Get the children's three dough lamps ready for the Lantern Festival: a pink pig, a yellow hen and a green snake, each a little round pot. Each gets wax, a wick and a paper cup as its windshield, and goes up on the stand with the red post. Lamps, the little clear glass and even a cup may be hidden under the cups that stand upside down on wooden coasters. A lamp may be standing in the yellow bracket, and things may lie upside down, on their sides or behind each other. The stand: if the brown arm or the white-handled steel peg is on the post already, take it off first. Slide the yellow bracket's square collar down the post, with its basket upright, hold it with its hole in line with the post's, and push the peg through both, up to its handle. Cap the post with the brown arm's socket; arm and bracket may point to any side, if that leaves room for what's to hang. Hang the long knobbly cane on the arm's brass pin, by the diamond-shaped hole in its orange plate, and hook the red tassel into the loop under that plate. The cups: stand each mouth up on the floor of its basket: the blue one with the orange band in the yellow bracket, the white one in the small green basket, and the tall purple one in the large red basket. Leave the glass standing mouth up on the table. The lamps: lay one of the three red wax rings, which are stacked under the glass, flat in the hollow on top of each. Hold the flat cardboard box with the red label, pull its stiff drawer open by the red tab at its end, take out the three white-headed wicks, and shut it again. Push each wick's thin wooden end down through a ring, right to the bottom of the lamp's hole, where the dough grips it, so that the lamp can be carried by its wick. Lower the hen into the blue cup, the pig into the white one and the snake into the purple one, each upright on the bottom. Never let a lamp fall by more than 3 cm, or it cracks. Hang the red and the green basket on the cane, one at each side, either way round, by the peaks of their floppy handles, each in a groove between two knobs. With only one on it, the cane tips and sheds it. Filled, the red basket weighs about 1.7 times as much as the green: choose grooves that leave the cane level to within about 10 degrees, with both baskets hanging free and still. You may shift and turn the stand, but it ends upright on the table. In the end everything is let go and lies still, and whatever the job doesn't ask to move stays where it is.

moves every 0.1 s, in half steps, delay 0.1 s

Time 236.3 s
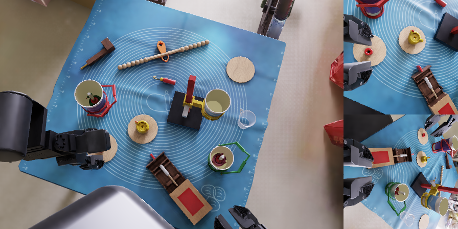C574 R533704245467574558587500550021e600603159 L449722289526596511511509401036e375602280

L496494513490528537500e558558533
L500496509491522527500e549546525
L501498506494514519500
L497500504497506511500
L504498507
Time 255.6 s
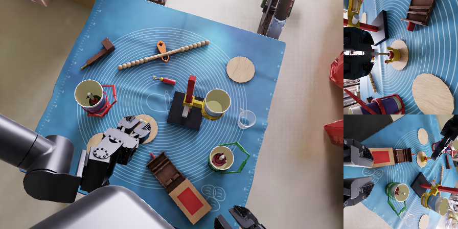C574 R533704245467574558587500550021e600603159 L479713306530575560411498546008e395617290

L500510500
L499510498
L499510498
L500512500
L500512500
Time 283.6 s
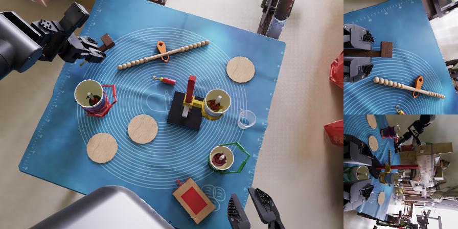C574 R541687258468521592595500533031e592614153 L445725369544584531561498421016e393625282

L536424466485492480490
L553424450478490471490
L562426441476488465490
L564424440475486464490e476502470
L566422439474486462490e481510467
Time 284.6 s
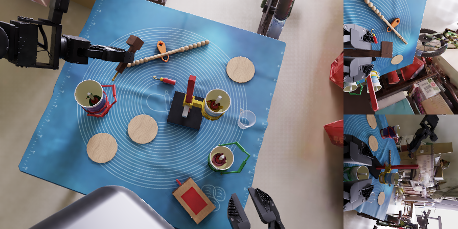C574 R541687258468521592595500533031e592614153 L476684343582555516554433450016e381622270

L568422436473486460490
L568424436473486460490e516552435
L568424436474486462490e524554429
L567420439474486462490
L564436440474486462490
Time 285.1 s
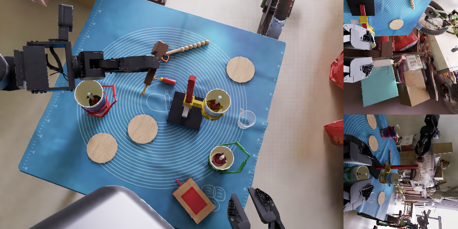C574 R541687258468521592595500533031e592614153 L494663327595527517530408476016e384633255

L562454441475486464490
L555478445476488470490
L550492449479490472490
L539500462485494479490
L529502469487496484490
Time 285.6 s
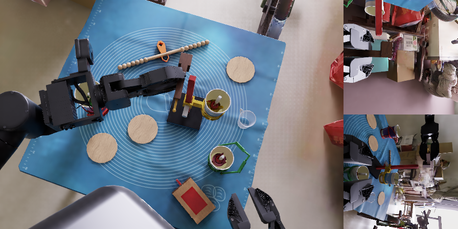C574 R541687258468521592595500533031e592614153 L508654315597503525504400497016e393642239

L512500487494498492490
L504504494
hold
hold
hold
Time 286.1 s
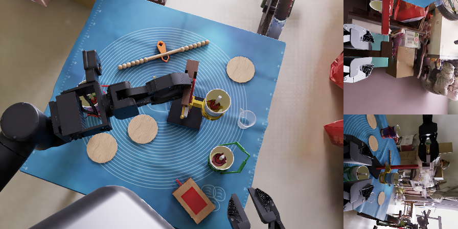C574 R541687258468521592595500533031e592614153 L511654313596499526499400501016e395644236

hold
L502506495500508500490
L503512492501518502490
L501514497501514502490
L501512502500506500490
L501510497
L500504500
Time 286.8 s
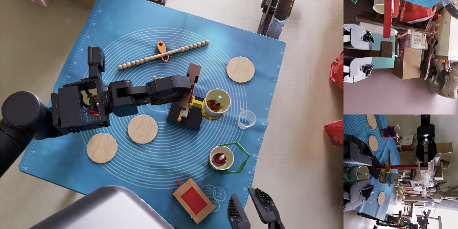C574 R541687258468521592595500533031e592614153 L511657311598499518499400501016e395643242

hold
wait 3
L499506498
L499510498
L500512500
L502508499
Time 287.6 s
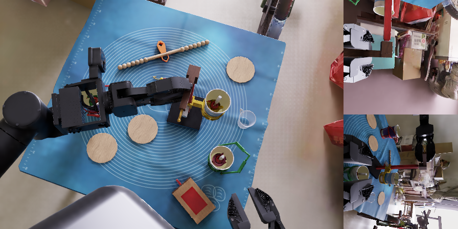C574 R541687258468521592595500533031e592614153 L511659311598500517499400501016e395643242

L502506499
L500508500
L500510500
L502508499
L502508499
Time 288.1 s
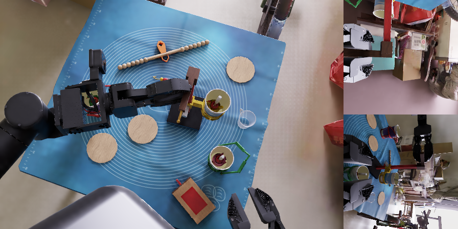C574 R541687258468521592595500533031e592614153 L511661311598500517499400501016e395644242

L502510499
L502510499
L502508499
L502508499
L502510499
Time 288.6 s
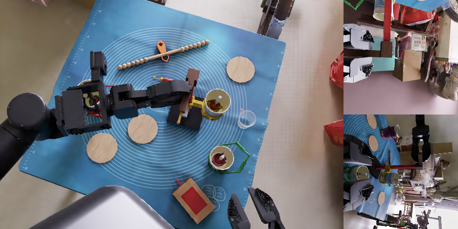C574 R541687258468521592595500533031e592614153 L511663311598500517500400501016e396644243

L502510499
L502508499
L502506499
L502508499
L502510499
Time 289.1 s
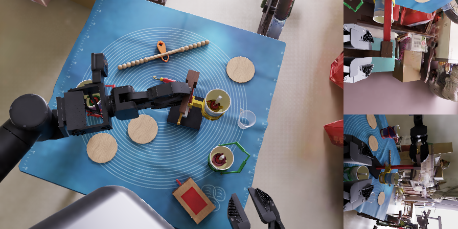C574 R541687258468521592595500533031e592614153 L511666311598500517500400501016e396644243

L501508497
L501504497
L502504499
L502504499
L501504497
L501504497
L501504497
L502504499
L502504499
L501504497
L501504497
L501504497
hold
hold
L500500500
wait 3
L500500500500500500514
L500500500500500500514
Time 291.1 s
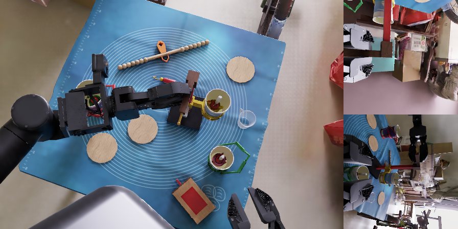C574 R541687258468521592595500533031e592614153 L511666312598499518499400501016e396644243

L500500500500500500512
L500498500500500500505
hold
hold
hold
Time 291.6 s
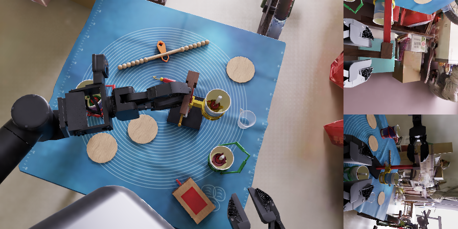C574 R541687258468521592595500533031e592614153 L511667311598500517500400501028e396644243

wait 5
L473500496
L446502492
L441518503508504507500
L451526514514508513500
L462544540526512525500
L471554558536516531500
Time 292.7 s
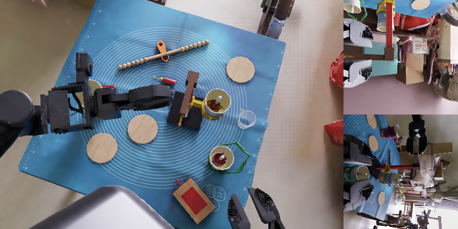C574 R541687258468521592595500533031e592614153 L500670312599505513505400494028e390640246

L477558568540518534500
L478560567542520534500
L477560568542522534500
L477560568541520535500
L477560568541520535500
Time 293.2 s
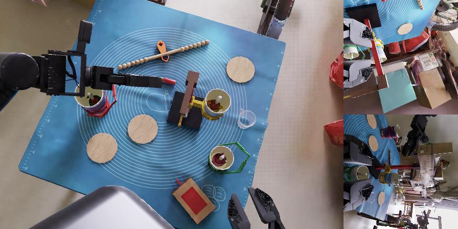C574 R541687258468521592595500533031e592614153 L493687327595532502530415456028e390634265

L478560567542520534500
L477560570542520534500
L476560566540522534500
L476560566540520534500
L477560568541520535500
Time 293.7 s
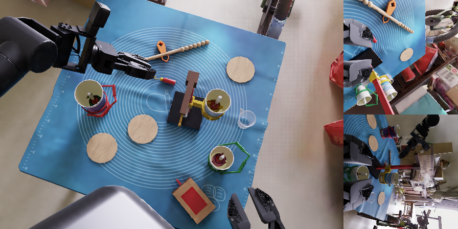C574 R541687258468521592595500533031e592614153 L487704344580560503540450423028e396630278

L477560566541520535500
L481556564540520534500e538506521
L483552554532518528500e537510515
L488542547528516524500
L490530537523510518500
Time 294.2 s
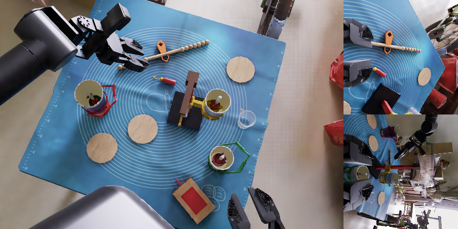C574 R541687258468521592595500533031e592614153 L480719359560578514534491406028e404631284

L493522526515508512500
L497512513507504505500
L501502506
L500498504
L500498504
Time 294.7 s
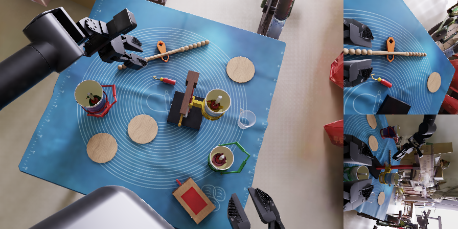C574 R541687258468521592595500533031e592614153 L479723363556581519529502404028e407631286

L500498504
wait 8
L517520507
L534542514
L536542509
L526534507
L515524508
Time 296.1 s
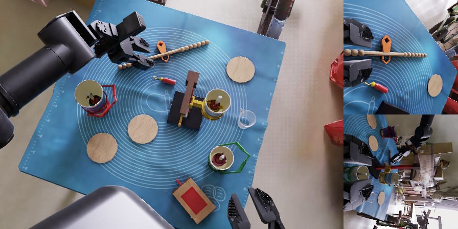C574 R541687258468521592595500533031e592614153 L485730366556581519530502405028e416633287

L515520503
L508510503
hold
L497500499500498500472
L499500498500500500472
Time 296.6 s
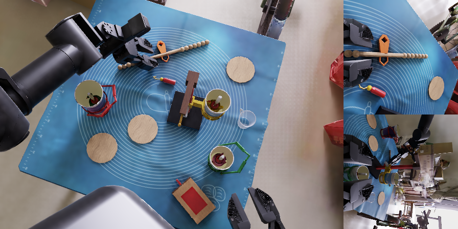C574 R541687258468521592595500533031e592614153 L487733367556581520530502405024e422634289

L499502498500500500481
L496502497500500500490
L495502498501500502490
L495502498501500502490
L496502497
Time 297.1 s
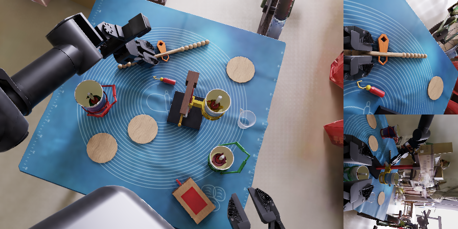C574 R541687258468521592595500533031e592614153 L488732367556581520530503405011e422634288

L496504497
L495504498
L496502500
L497502499
L496502497
L496504497
L497502499
L497502499
L497502499
L496502497
L496502497
L497502499
L496502500
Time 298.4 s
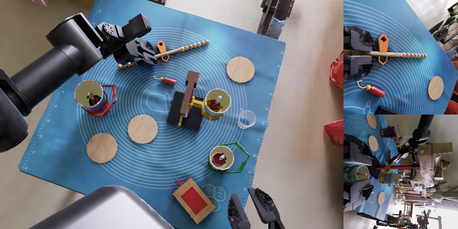C574 R541687258468521592595500533031e592614153 L488732367556581520530503405011e420633288

L497502499
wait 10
L498470501
L500440500
L498416496505502497490
L494410488510504497490
L468414460515504499490
L454414441524506499490
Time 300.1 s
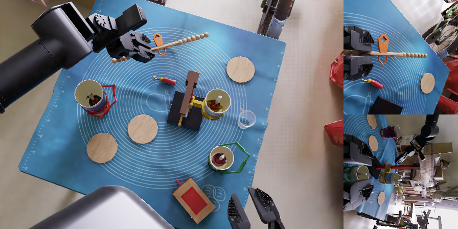C574 R541687258468521592595500533031e592614153 L485716364555580524529508405011e405629285

L444418425525510501490
L444418421525510501490
L443416424527508500490e393416440
L442418422526510502490e404388453
L439430433523508502490
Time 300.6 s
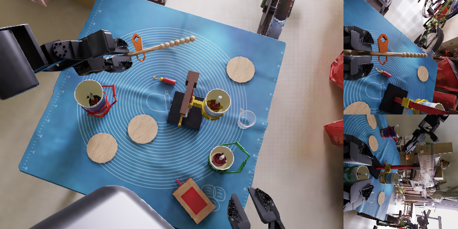C574 R541687258468521592595500533031e592614153 L470693348557572540524532408011e376614272

L466456450514506502490
L490468442509510500490
L480464452509506500490
L454448449519502502490e461530358
L453434439528504502490e467512339
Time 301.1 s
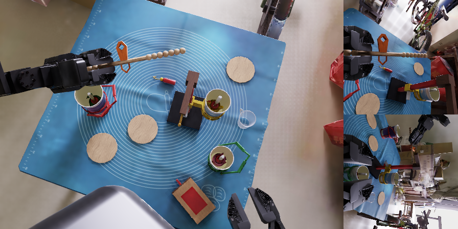C574 R541687258468521592595500533031e592614153 L462680336559565547517546413011e364596261

L478438422531506500490
L493448416531506500490
L520460400536510500490
L535466392540510500490
L548474379538512501490
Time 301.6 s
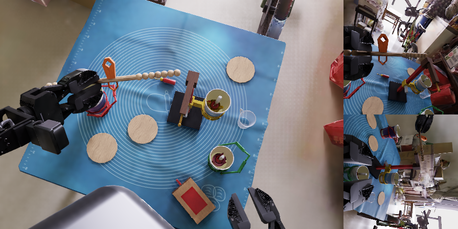C574 R541687258468521592595500533031e592614153 L460665316562547563512574433011e360594232

L552476377538512501490
L555476380537514501490
L553478385536514500490e511534469
L552486408533510499490e521554444
L546500432531506500490
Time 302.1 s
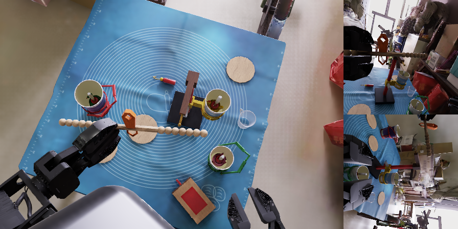C574 R541687258468521592595500533031e592614153 L473657287570522568504594465011e361595227

L551512463531508500490
L552526482530508501490
L557544511531508500490
L565560530530508498490
L560560543529506499490
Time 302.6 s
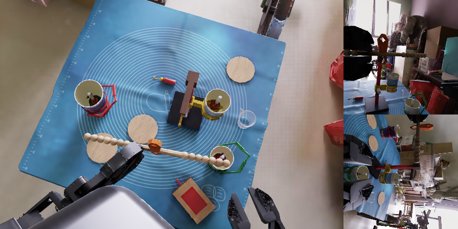C574 R541687258468521592595500533031e592614153 L486665280575504566502600492011e370614216

L556552543526506498490
L542540534520504499490
L532528527513502500490
L519512515506502499490
L508502507
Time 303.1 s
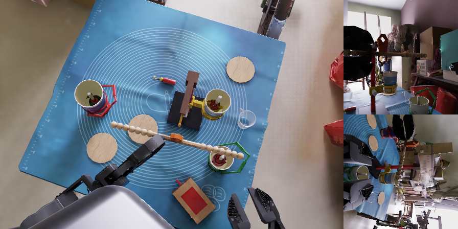C574 R541687258468521592595500533031e592614153 L496676288577493563502600510011e383631219

L504498503
hold
L502498504
L502498504
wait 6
L499500507498498501490
L497500513495496503490
L500498513
L502498513
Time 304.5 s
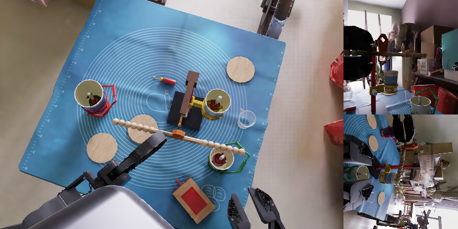C574 R541687258468521592595500533031e592614153 L497676290577494564501600508011e383632219

L501502506
L500500504
hold
hold
L498502505
L498502510
